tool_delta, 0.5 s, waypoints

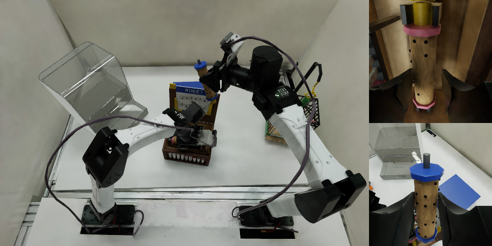R 63 491 457, -81 18 56, 58 7 81, 34. L 4 803 366, 32 94 8, -14 13 -98, 43. Camera 882, -1 87 50, 100 1 0

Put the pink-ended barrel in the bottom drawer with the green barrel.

R500500500500500500466 L497500509500499500457
